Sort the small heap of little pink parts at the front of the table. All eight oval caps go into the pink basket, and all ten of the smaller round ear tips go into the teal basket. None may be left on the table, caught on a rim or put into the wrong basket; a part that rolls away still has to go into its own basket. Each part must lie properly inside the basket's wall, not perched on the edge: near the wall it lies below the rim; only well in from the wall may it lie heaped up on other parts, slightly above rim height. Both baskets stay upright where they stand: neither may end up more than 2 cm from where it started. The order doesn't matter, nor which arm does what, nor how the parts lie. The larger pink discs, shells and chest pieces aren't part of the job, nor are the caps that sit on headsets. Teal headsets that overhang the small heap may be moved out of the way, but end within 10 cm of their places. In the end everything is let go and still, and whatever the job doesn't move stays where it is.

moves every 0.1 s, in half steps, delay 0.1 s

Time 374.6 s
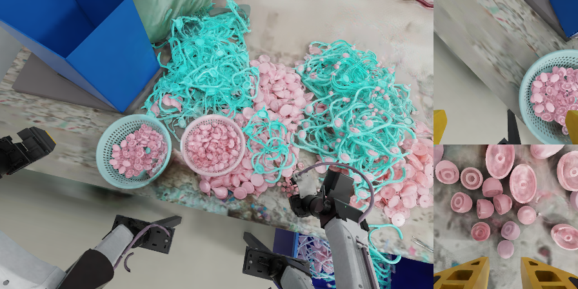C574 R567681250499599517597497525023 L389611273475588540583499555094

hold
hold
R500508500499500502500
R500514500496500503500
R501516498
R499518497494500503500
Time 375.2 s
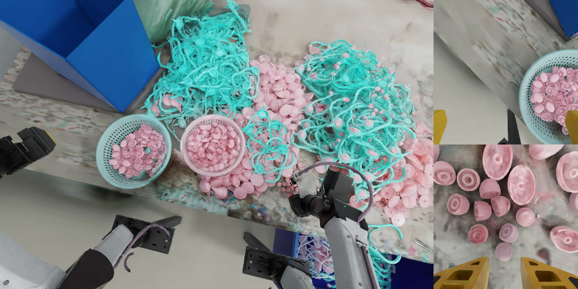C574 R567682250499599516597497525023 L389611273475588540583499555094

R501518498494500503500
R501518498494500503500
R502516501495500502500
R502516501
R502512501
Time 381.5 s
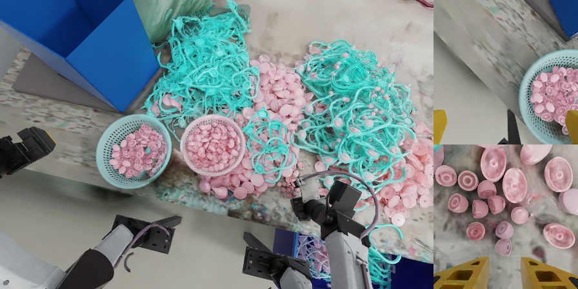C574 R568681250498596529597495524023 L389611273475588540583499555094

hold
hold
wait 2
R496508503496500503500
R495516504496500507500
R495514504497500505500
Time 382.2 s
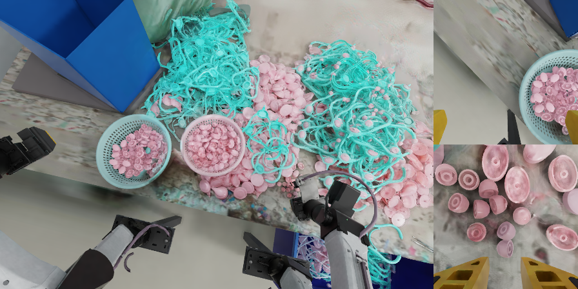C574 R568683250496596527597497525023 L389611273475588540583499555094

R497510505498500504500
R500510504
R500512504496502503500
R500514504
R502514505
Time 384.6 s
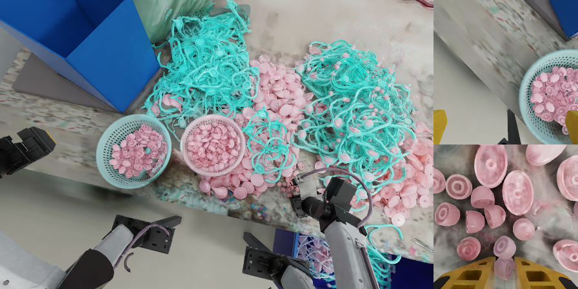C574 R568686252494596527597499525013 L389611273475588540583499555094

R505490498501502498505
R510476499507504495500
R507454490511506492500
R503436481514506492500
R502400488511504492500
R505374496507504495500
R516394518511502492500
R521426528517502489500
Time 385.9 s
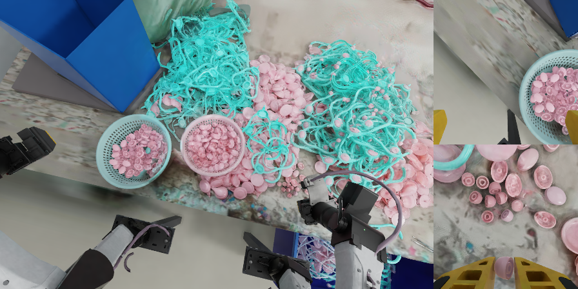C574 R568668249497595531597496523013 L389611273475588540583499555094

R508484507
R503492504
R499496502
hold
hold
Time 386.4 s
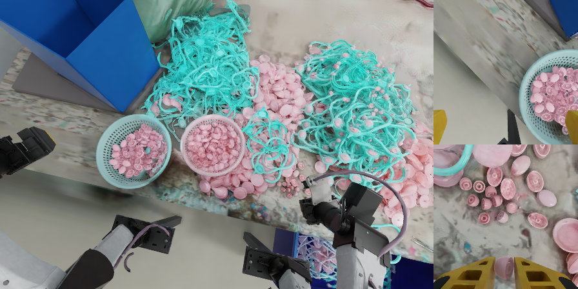C574 R569666249498595533597494522013 L389611273475588540583499555094

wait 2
R466472511500496500500
R434444521501490503500
R419440531504490502500
R424456531504496502500
R428476524501500503500
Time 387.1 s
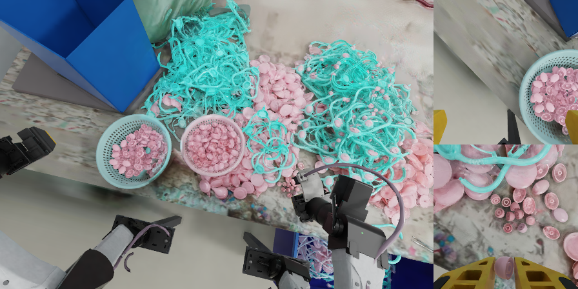C574 R558658253494594534596495529013 L389611273475588540583499555094

R427490522499502502500
R426496523499502502500
R427500526499502502500
R426502531499502502500
R426506531497502501500
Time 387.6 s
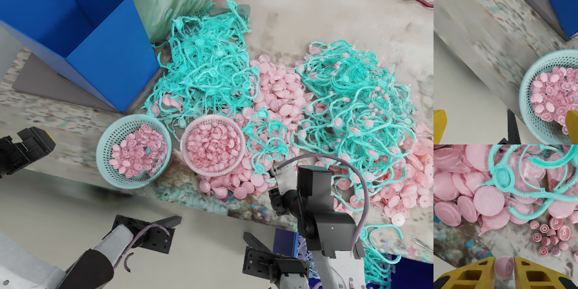C574 R540654257489593534593498536013 L389611273475588540583499555094

R426508531497500501500
R426508532500500500500
R424506531500500500500
R424506531500500500500
R424506531500500500500
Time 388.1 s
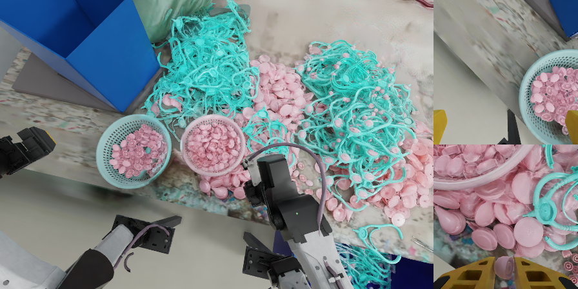C574 R521654264484593533591501541013 L389611273475588540583499555094

R424508531503498499500
R422508530503498499500
R422508530501496498500
R421510532500496500500
R420510534502496501500
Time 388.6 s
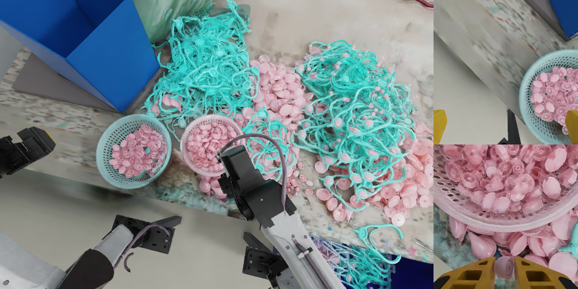C574 R506654269481593532589502546013 L389611273475588540583499555094

R419510531503496499500
R419510531501496498500
R419510531501494498500
R418512533503494499500
R418514530503494499500
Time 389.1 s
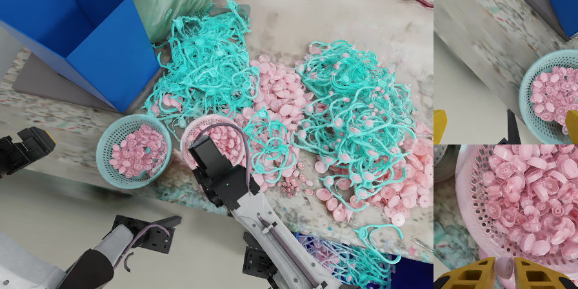C574 R488654275477592532586504551013 L389611273475588540583499555094

R416514529503494499500
R416514529503494499500
R416516529503492499500
R418518529501492498500
R417520528502492496500
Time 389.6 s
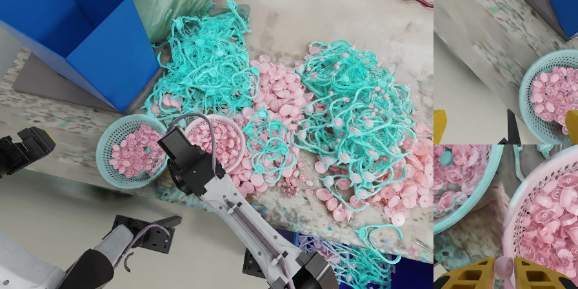C574 R469654282472590532583506556013 L389611273475588540583499555094

R416522525499492497500
R417522523499492497500
R417524523499492497500
R414526524501490498500
R413528521501490498500
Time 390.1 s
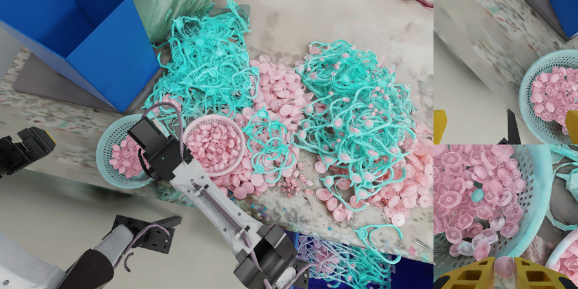C574 R453653287469590531580507560013 L389611273475588540583499555094

R416542520499490497500
R422550519499490497500
R431556515499490497500
R446552507497492496500
R458552502497492496500
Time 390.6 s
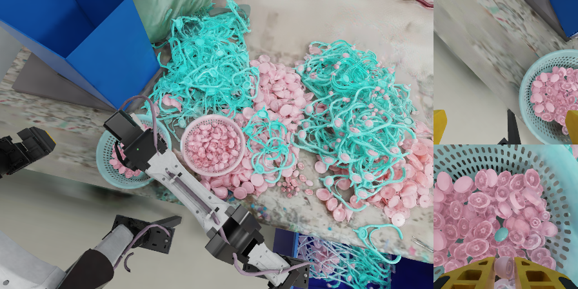C574 R438657293466589531577507564013 L389611273475588540583499555094

R468552501497494496500
R474554497497494496500
R479554497497494496500
R478550495497494496500
R480548496498494495500
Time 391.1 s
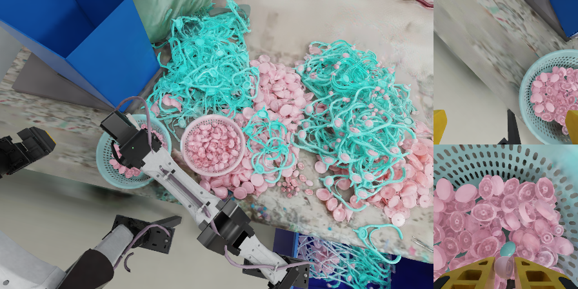C574 R434661294465589531576507565013 L389611273475588540583499555094

R477548497500494496500
R478548495498494495500
R482546495498494495500
R487542495498496495514
R490538493498496495512
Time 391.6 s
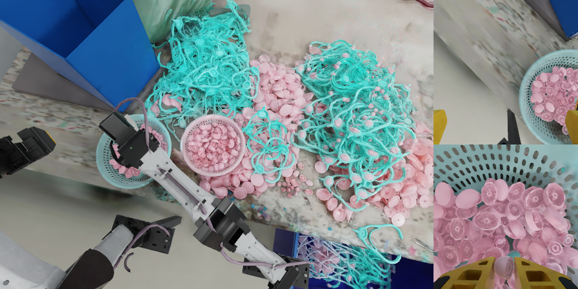C574 R431664295465588531575507565015 L389611273475588540583499556094

R490534493498496495506
R490534493497496496500
R490534493497496496500
R491536491498496495500
R493532492498496495500
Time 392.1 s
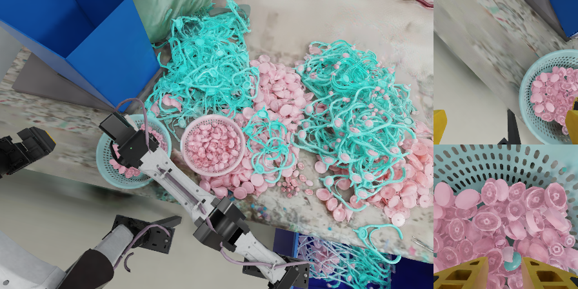C574 R431665295465589530575507566025 L389611273475588540583499556094

R497526494
R501514498
R502506501
R504502502
R503502499
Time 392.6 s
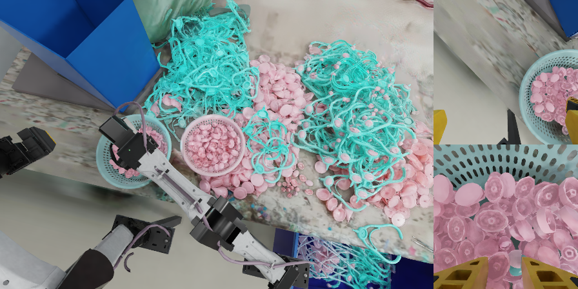C574 R430668293466589529574507567025 L389611273475588540583499556094

R504502502
R504504500
R503504499
R504502500
hold
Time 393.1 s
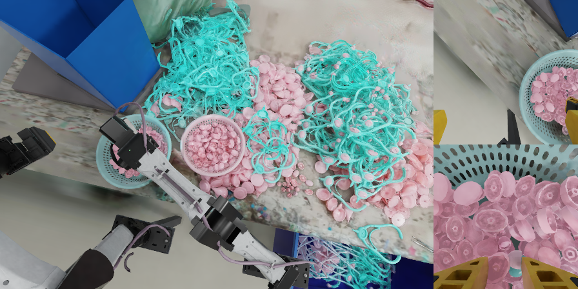C574 R430669293466589529574506567025 L389611273475588540583499556094

hold
hold
R522460496
R545420493
R563404489
R569380499507502508500
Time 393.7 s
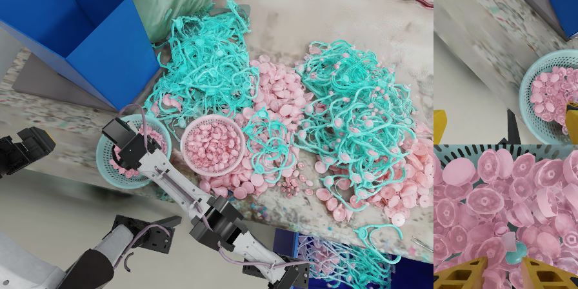C574 R434670291471592525574505567025 L389611273475588540583499556094

R574380502509502509500
R578408499508502507500
R583440490503500504500
R585456489502500501500
R585460489502500501500
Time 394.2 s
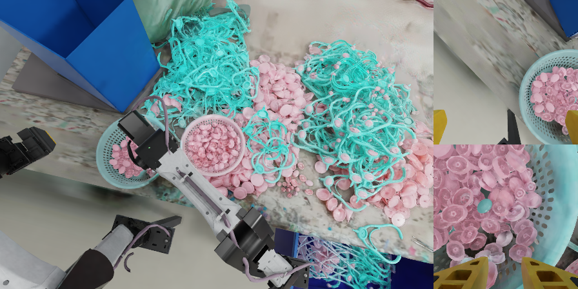C574 R450658289472593525575505566025 L389611273475588540583499556094

R584458491
R584456491505500503500
R585458489
R585462489505500503500
R584466489504500502500
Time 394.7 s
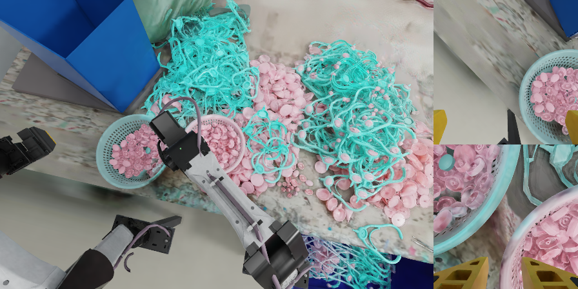C574 R471657286476594523577504564025 L389611273475588540583499556094

R584468489504500502500
R584470489504500502500
R584472489504500502500
R584472489504498500500
R585474487
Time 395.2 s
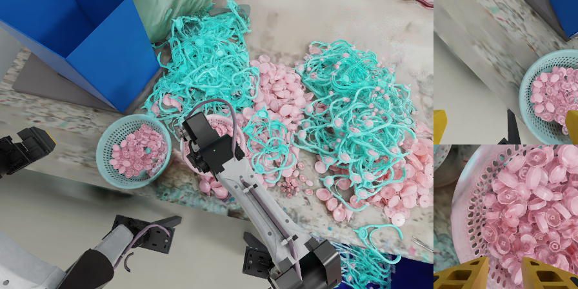C574 R489656283479595522578504562025 L389611273475588540583499556094

R583474486504498500500
R584476484503498499500
R584478484
R585480482501498498500
R585480482
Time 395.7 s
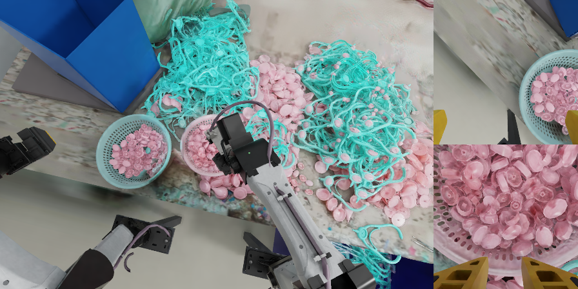C574 R506656281481596520579503561025 L389611273475588540583499556094

R582480483503496499500
R583482481504496497500
R583482481504496497500
R583484481502496496500
R582484483
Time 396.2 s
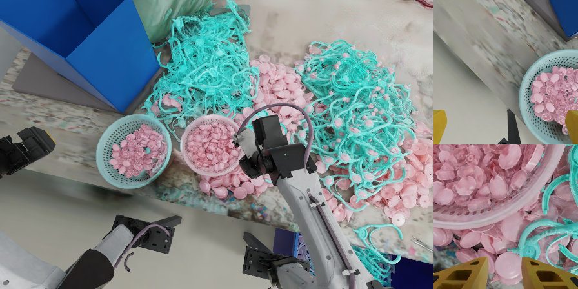C574 R524656278485597518581502559025 L389611273475588540583499556094

R582486483502494496500
R581486480502494496500
R580486482504494497500
R580486482504494497500
R581486480504494497500
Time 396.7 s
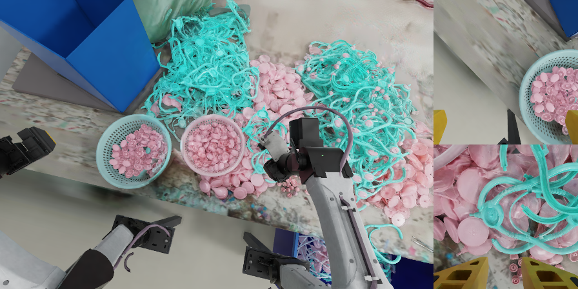C574 R545656275488598516582501558025 L389611273475588540583499556094

R581488480502494496500
R580492482502494496500
R579496484502494496500
R578500486502494496500
R573518487500494496500
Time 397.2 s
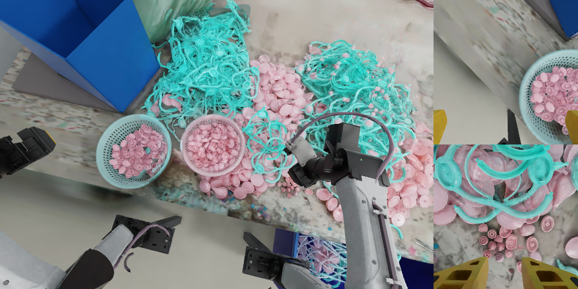C574 R563657271491598516583499556025 L389611273475588540583499556094

R567536489498494495500
R563548489498494495500
R548564487496496495500
R531568489494498494500
R519566490493498496500
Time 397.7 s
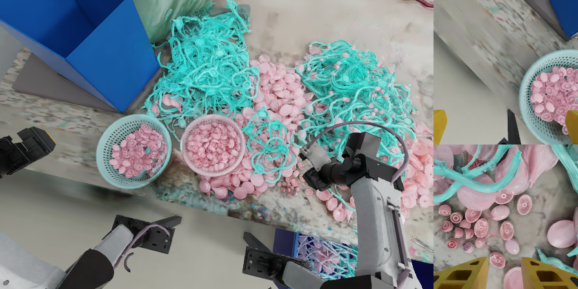C574 R574667270493599515582497557025 L389611273475588540583499556094

R515554490495500497500
R514534492
R511528492
R509524496
R506526494
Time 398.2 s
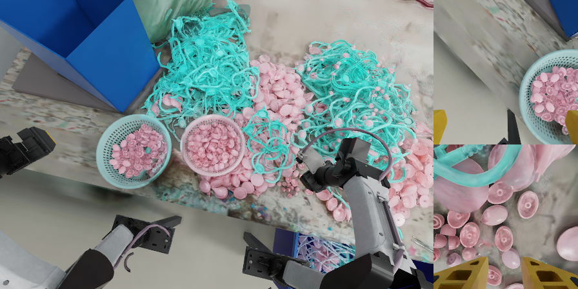C574 R575676269494599514581497558025 L389611273475588540583499556094

R506524494
R505520496
R506520497
R506520497
R505518496
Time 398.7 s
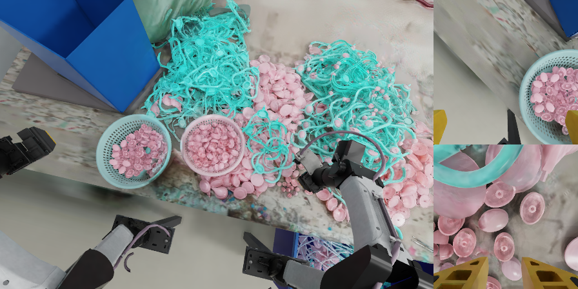C574 R575680269494599514581497558025 L389611273475588540583499556094

R505512496
R506506497
R506504497
R506502497
R506502497
R506502497
R505502498
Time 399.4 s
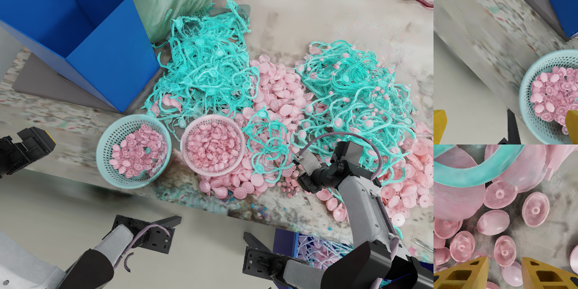C574 R575681269494599513582497558025 L389611273475588540583499556094

R503502499
hold
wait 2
R498512499496504503500
R496524498493508505500
R497530501493512505500
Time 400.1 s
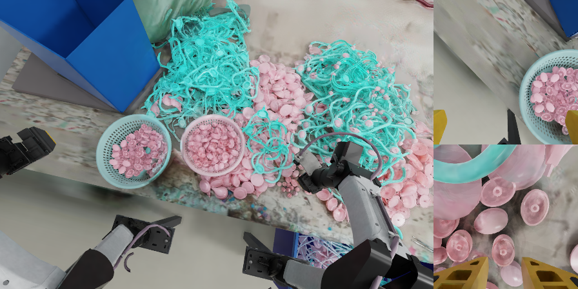C574 R576683268493599511582499557025 L389611273475588540583499556094

R500526504495514504500
R500516504498512504500
R498512504498508504500
R499508502499506502500
R499508502
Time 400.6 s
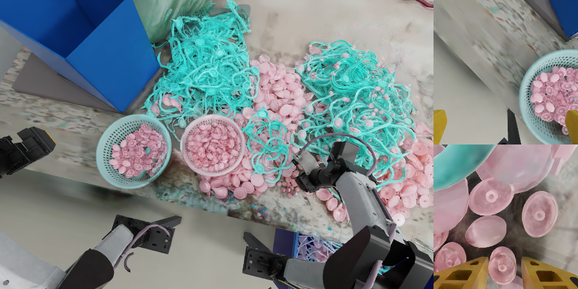C574 R576686269493599510584501554025 L389611273475588540583499556094

R499508502499504502486
R497508501499504502486
R494508499498504504493
R494508499498504504493
R494508499498502504493
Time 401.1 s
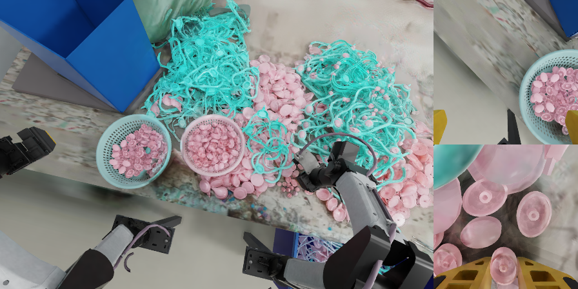C574 R576686269493599510585500553018 L389611273475588540583499556094

R498494499501502503490
R502482501504502500490
R500460496508502498504
R499438493511502497500
R502392496512502495490
